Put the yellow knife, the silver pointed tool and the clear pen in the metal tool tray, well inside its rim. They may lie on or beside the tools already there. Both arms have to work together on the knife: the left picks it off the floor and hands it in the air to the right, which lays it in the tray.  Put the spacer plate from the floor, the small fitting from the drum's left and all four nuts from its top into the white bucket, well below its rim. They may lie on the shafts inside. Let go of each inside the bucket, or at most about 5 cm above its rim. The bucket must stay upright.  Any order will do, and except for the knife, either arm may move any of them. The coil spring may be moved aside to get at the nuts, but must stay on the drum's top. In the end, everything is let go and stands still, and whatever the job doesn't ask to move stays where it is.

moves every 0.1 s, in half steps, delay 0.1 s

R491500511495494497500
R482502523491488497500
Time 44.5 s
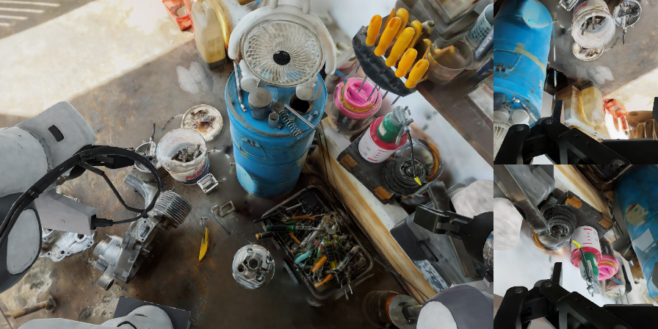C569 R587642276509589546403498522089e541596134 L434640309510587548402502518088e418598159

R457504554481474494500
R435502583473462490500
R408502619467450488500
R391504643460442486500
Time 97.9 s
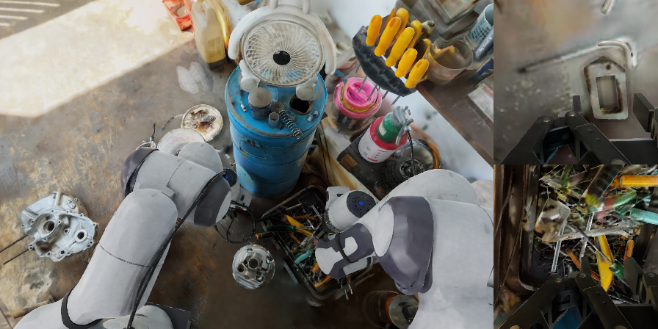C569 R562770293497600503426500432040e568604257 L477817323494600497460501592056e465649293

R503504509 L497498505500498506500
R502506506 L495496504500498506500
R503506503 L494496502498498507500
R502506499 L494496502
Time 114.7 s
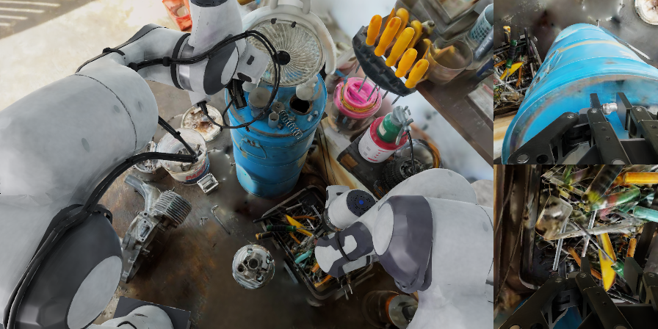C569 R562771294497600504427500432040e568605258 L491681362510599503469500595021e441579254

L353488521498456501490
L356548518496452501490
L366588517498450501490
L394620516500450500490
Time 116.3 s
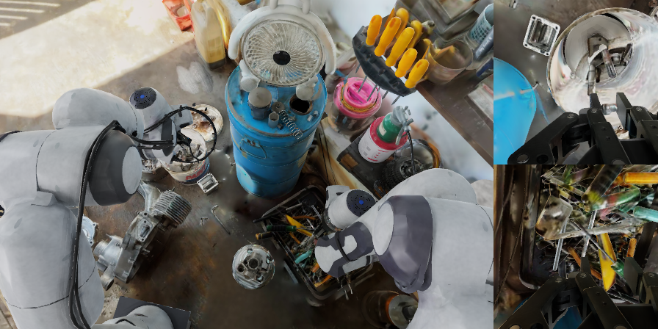C569 R562771294497600504427500432040e568605258 L438760367506599510410501544021e433608287

L488614535504486501490
L499592536504492501490
L504574537504494499490
L507550535
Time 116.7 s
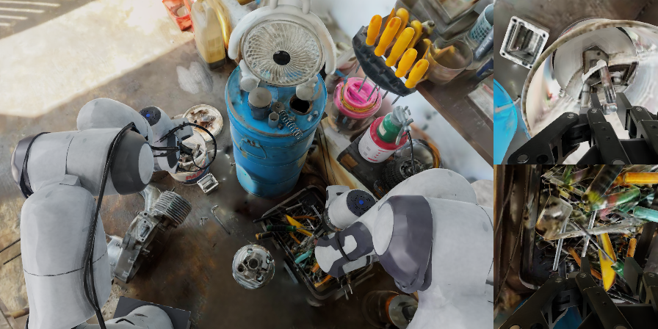C569 R562771294497600504427500432040e568605258 L435780367505599511408500539021e432624295

L507532534
L507510534
L506496530
L507486527504498499514
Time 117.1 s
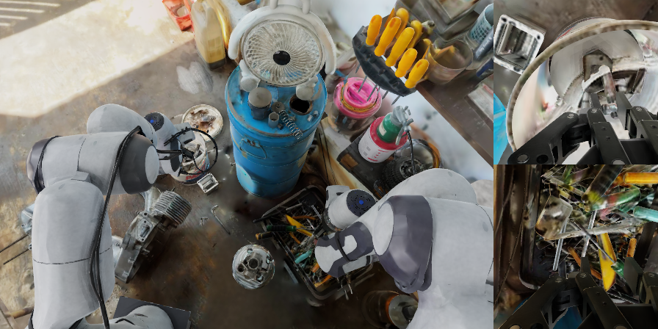C569 R562771294497600504427500432040e568605258 L435787368505599511408500538021e432631297

L506484525502498499510
L506484523502498499510
L506484523
L506486517
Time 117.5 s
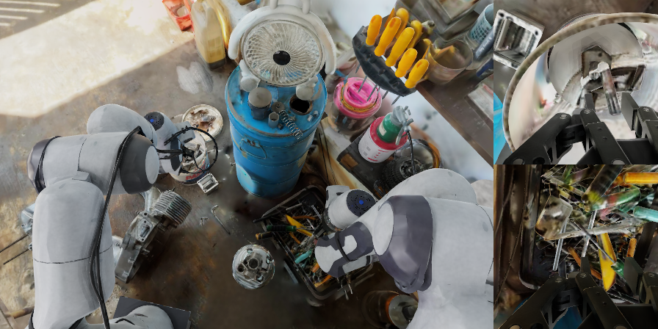C569 R562771294497600504427500432040e568605258 L435787370505599513407500538031e432632297

L505490509
L504494501
L501496497
L501496496
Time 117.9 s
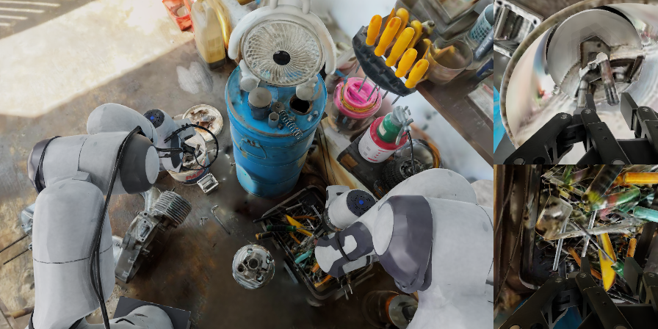C569 R562771294497600504427500432040e568605258 L436786372506599513407500537031e432632297

L501496496
L499496496
L499496498
L499496498
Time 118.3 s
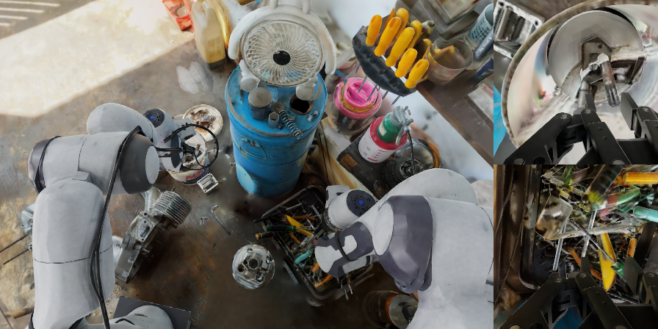C569 R562771294497600504427500432040e568605258 L436786371506599512407501537031e432632297

L499496498
L499496498
L497498497
L497498497
L497500497
L497500497
L499500496
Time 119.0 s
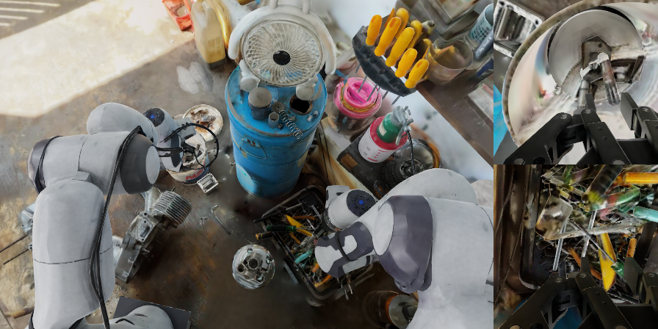C569 R562771294497600504427500432040e568605258 L436786372506599512407501537031e432631297

hold
hold
hold
L499480498
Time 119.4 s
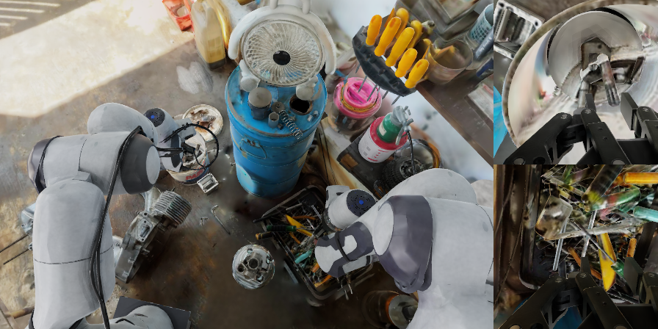C569 R562771294497600504427500432040e568605258 L436786371505599512407500537031e433631297

L500462500
L500424500
L503392495
L513356483501504502500
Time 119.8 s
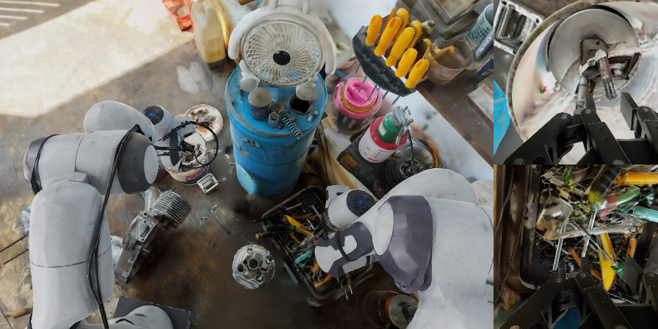C569 R562771294497600504427500432040e568605258 L436781372505599513407500537031e433626296

L524330469499506504500
L537316452499508504500
L546312441499508504500
L552316434499510504500
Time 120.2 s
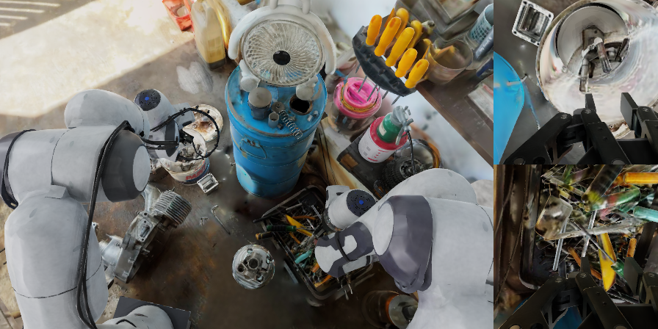C569 R562771294497600504427500432040e568605258 L440757370504599513408498540031e435608287

L553320432499510504500
L556326433501512504500
L557328437501514504500
L562330440503518503500
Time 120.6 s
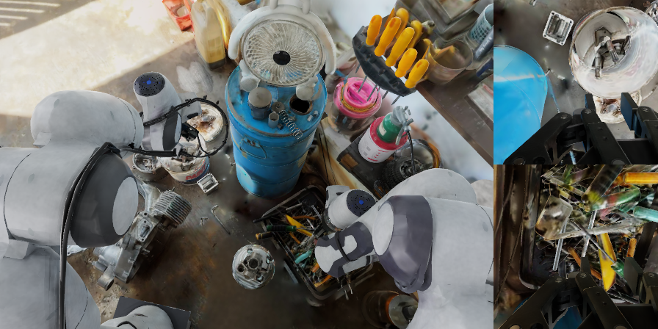C569 R562771294497600504427500432040e568605258 L448730361502599512411496545031e439589269

L566330445503520501500
L574332450504522499500
L580332457505524496500
L594338465507526496500
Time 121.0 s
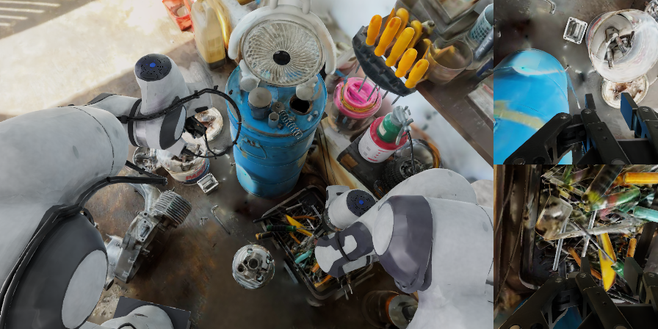C569 R562771294497600504427500432040e568605258 L459705352502599512415496553031e438577248

L606344471507530496500
L624358480508534493500
L637368489510536491500
L657386503509536489500
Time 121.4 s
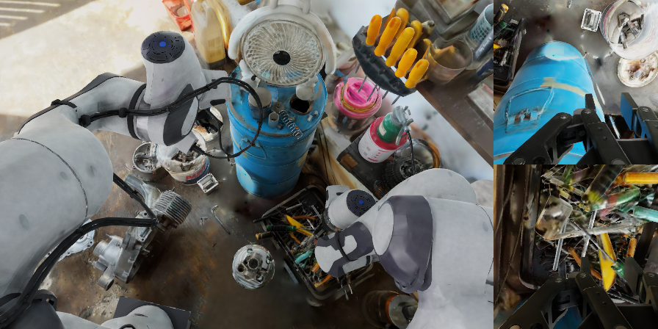C569 R562771294497600504427500432040e568605258 L474683345506599514422496563031e436572233

L673400513508536487500
L691428523508536485500
L700448531508534485500
L697484541506530485500
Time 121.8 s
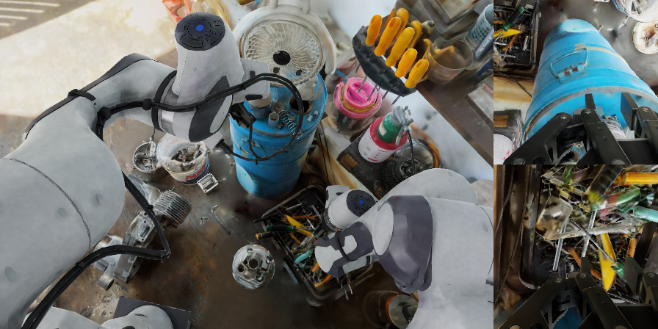C569 R562771294497600504427500432040e568605258 L496668342511598518433494574031e437571229

L691510551504526486500
L669540558502520487500
L650560564502516487500
L613570562501510489500
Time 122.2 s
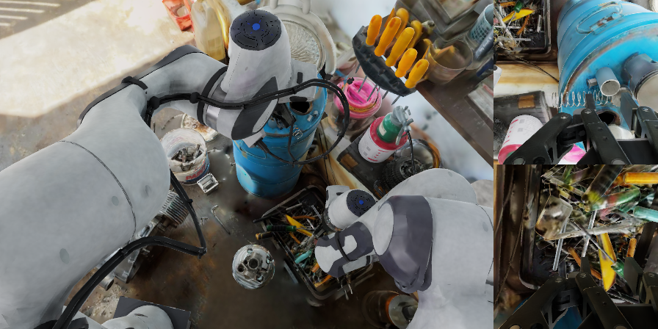C569 R562771294497600504427500432040e568605258 L518669343516597519442494582031e443573236

L586570558501506491500
L563554551501504491500
L551538546504502492500
L542518539504502492500
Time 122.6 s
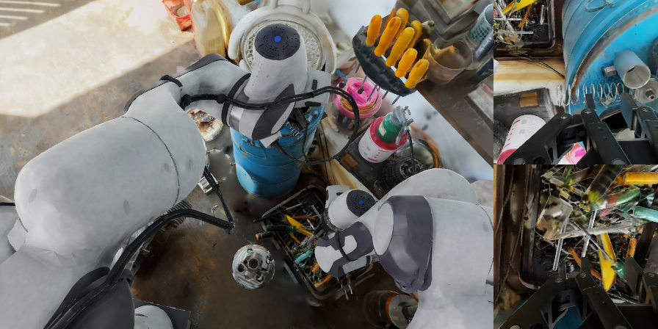C569 R562771294497600504427500432040e568605258 L526680347517597517444495583031e449577245

L538506534504502492500
L535504529504502494500
L535506529504502494500
L535506529504502494500
L535506529504502494500
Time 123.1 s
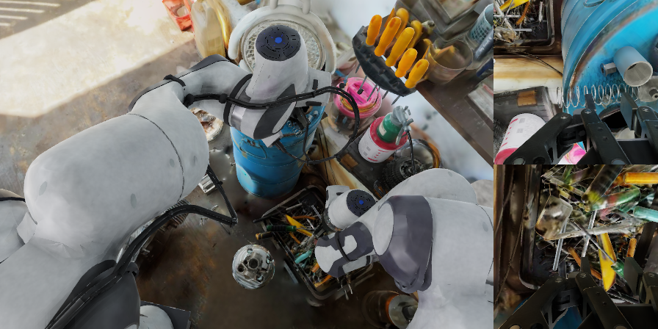C569 R562771294497600504427500432040e568605258 L527681348518597518444495583031e450578247

L529506524503502495500
L521506520
L513504513
L504504505
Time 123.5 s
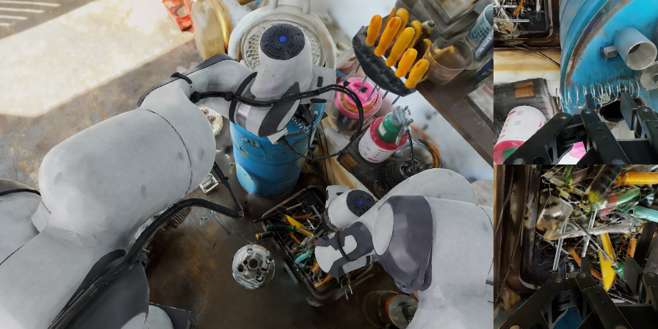C569 R562771295497600504427500432040e568605258 L532681352520596519445495583031e451579249

L497504499
L494504496
L494504494
L494504494
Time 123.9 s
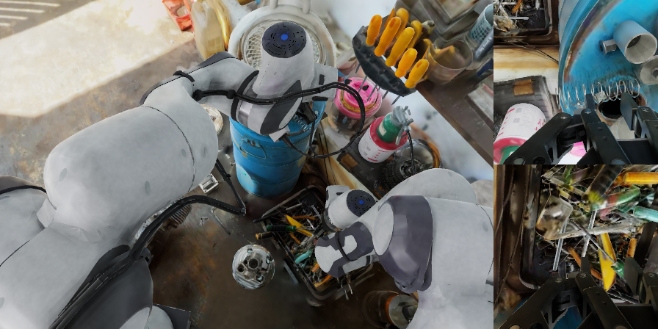C569 R562771295497600504427500432040e568605258 L532681352521596519445495583031e452579250

L494504494
L494504494
L494504496
L496504495
L496502495
L498502494
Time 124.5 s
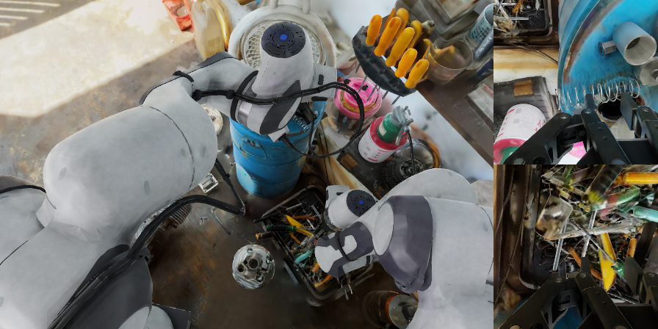C569 R562771295497600504427500432040e568605258 L532681352521596519445495583031e451579250

L498502494
L496494493
L495486491
L492474490
L489464487
L487456485
L486446484
L489448485
L492452488
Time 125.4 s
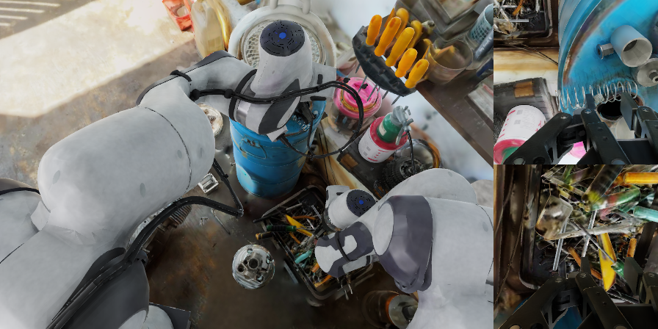C569 R562771295497600504427500432040e568605258 L531680352520596519445495583031e451579249

L494460489
L494466489
L497468491
L497466492
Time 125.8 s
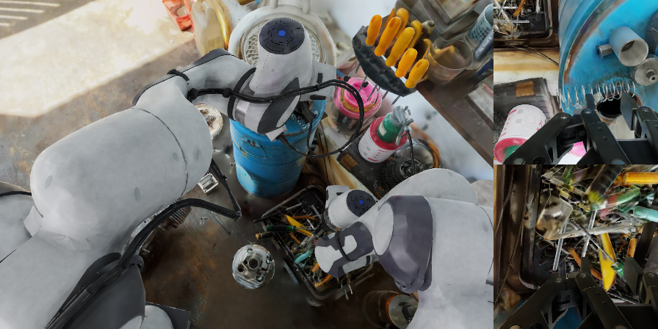C569 R562771295497600504427500432040e568605258 L530678351520596519445495583031e450578248

L497468492
L496476495
L499486496
L500500500
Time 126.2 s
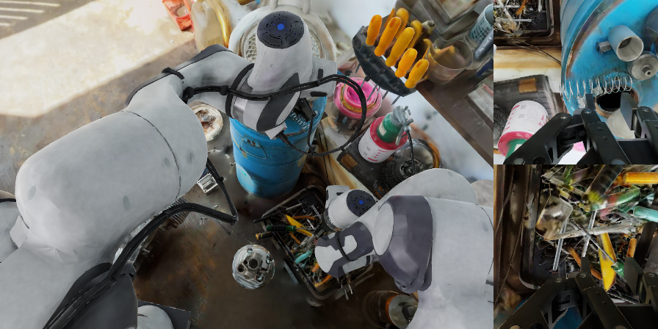C569 R562771295497600504427500432040e568605258 L530673350521596519445495583031e449577246

L501506502
L501508502
L503506503
L504504505
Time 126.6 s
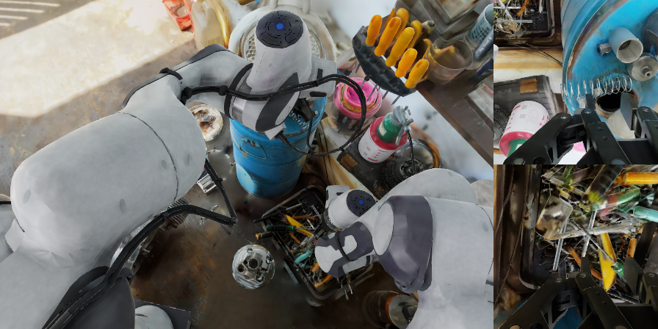C569 R562771295497600504427500432040e568605258 L529674349520596519445495583031e449577245

L504502505
L504502505
L504502505
L504502505
L504502505
L504492494499490496500
L505482484498480494500
L496458461494458489500
L486436437493440485500
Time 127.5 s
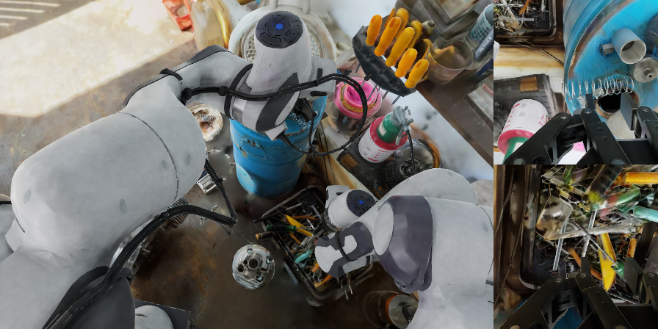C569 R562771295497600504427500432040e568605258 L530673349521596518441498580031e448576244

L470428428491428484500
L454428425489422485500
L445444436487424487500
L443460449488428489500
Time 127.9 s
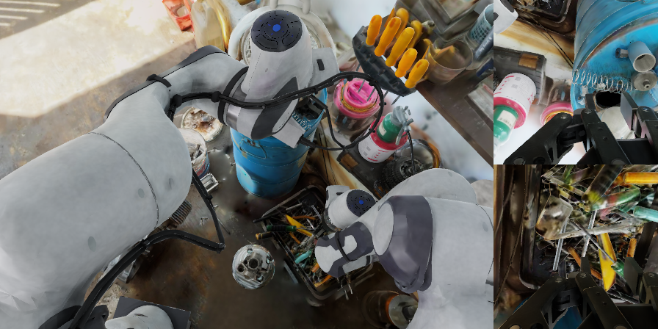C569 R562771294497600504427500432040e568605258 L528665343522595522417507555031e445574237

L446478465487432492500
L448488477488436496500
L451496487489440497495
L454498494489442499495
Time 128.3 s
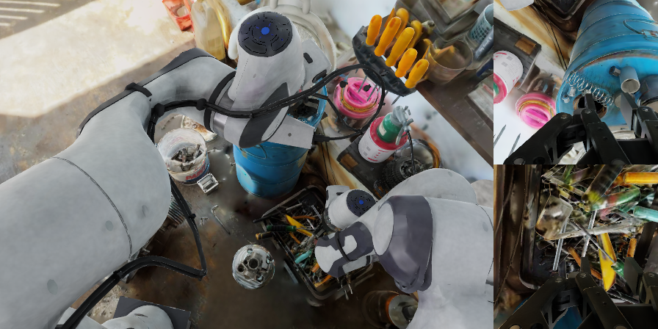C569 R562771294497600504427500432040e568605258 L523662339521595522404515524031e442572231

L455500498490444501495
L456500500491444505500
L460502505490444508500
L465502507490444508500
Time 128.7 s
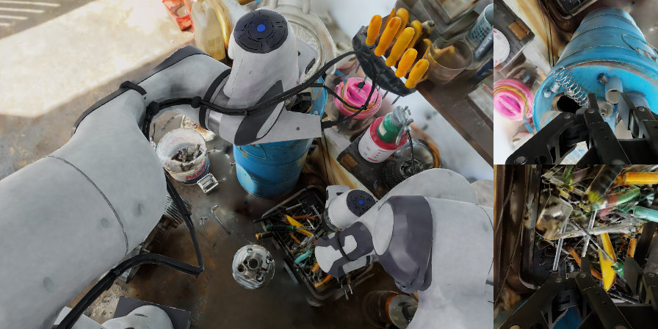C569 R562771294497600504427500432040e568605258 L519663339517596520402519495026e441572231

L471506514490444508500
L478510522490442508500
L486520528489440510500
L494526532487436513500
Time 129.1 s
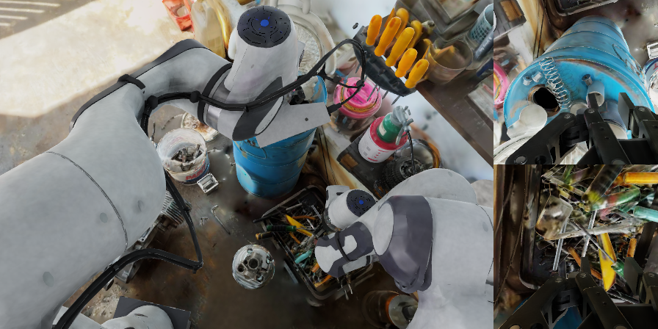C569 R562771294497600504427500432040e568605258 L515665339511598517408517463026e442572233

L507536535486430515500
L517542539485426518500
L530548539485428518500
L537550536485430520500
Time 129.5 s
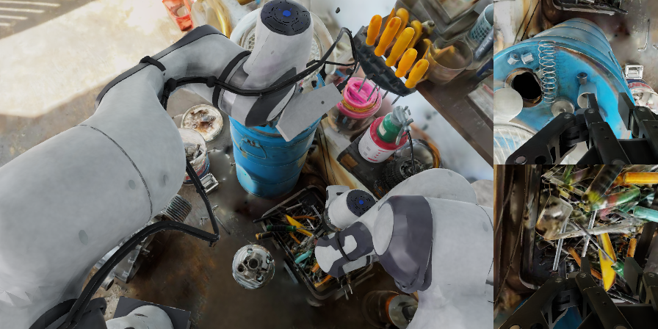C569 R562771294497600504427500432040e568605258 L516670341503599511424509436026e446575240

L540550531490440520500
L538548525492448520500
L524540522497466518500
L507532521501478515500
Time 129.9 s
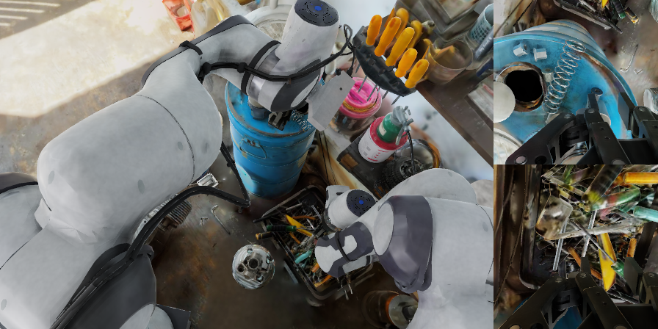C569 R562771294497600504427500432040e568605258 L524680343495600501447498415026e453581252

L494514519504488511500
L486500515506492511500
L485490513506494511500
L489488510508496510500
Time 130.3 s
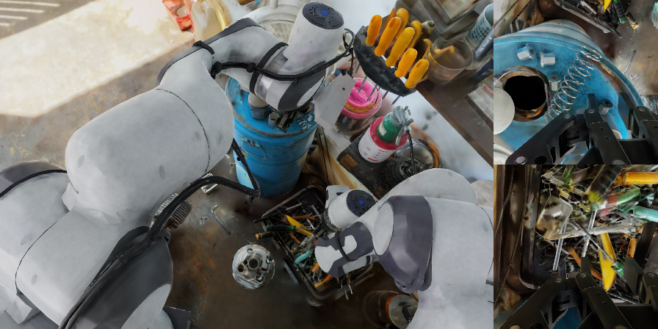C569 R562771294497600504427500432040e568605258 L524683344494600499450496414026e456583255

L489490510506496511500
L488490508506496511500
L491492505505496509500
L495494504504498505500
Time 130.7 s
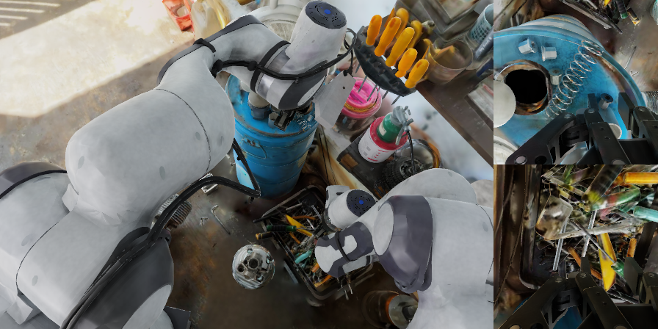C569 R562771294497600504427500432040e568605258 L523682345492600501451497413026e456583255

L497498503
hold
hold
hold
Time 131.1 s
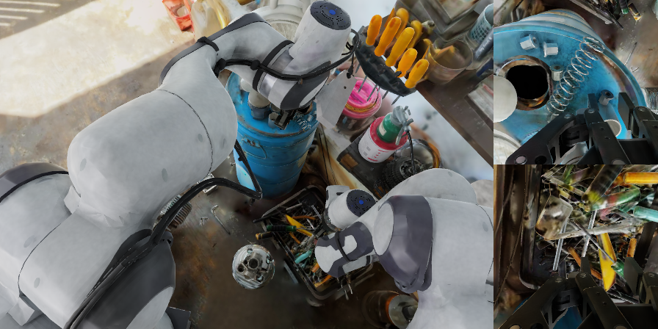C569 R562771294497600504427500432040e568605258 L523681345490599502452497413026e456583255

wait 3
L497510497
L495518497
L494520496
L495524497
L496526499
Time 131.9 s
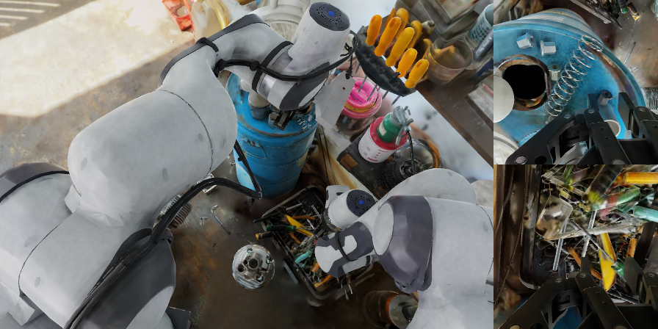C569 R562771294497600504427500432040e568605258 L522682345489599502452496412026e456583255

L497524503
L499524504
L499524504
L501522504
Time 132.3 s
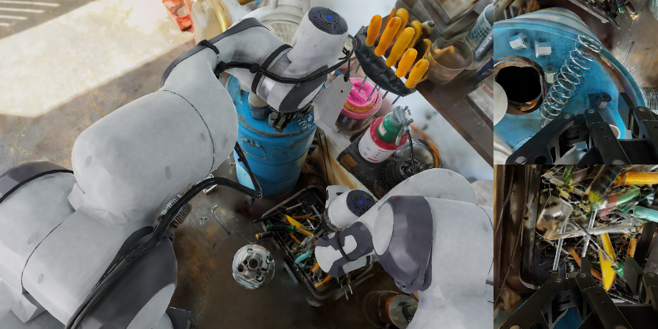C569 R562771294497600504427500432040e568605258 L522685345488599501452495413026e457584256

L501520504
L501516504
L501512504
L501510504
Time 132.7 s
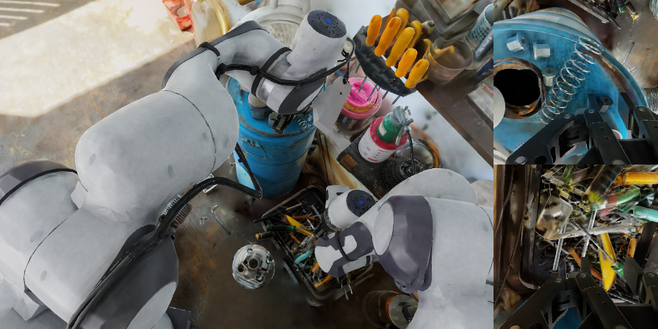C569 R562771294497600504427500432040e568605258 L522686345488599501452495413026e457584256

L501510504
L499508503501500497473
L498506501502500499473
L498502501500500500474
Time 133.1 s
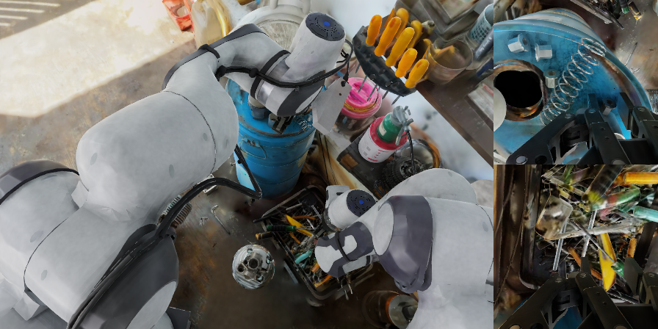C569 R562771294497600504427500432040e568605258 L522687345490599502451497413016e457584256

L497502499500500500484
L497502499500500500484
L497502499500500500484
hold
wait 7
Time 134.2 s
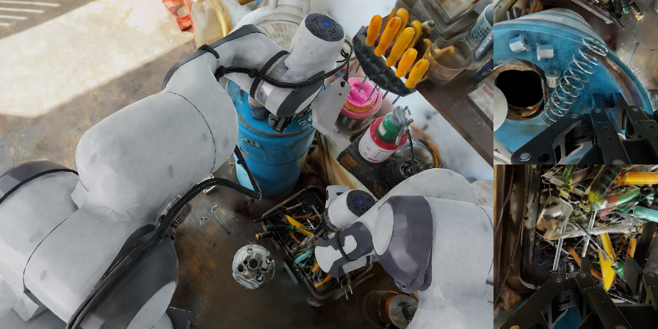C569 R562771294497600504427500432040e568605258 L522687345490599502451497413016e457584256

L499484498
L501466497
L497436499
L495406497500502500490
L457388497499508498490
L420382501499514496490
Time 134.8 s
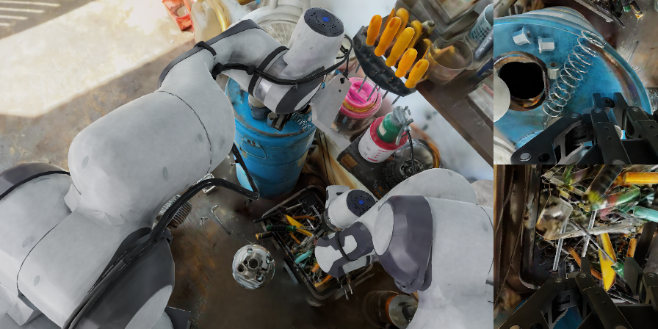C569 R562771294497600504427500432040e568605258 L520681346490599503451498413016e454582253

L372406502498520494490
L337438499496522493490
L323480493495524491490
L329512491496524489490
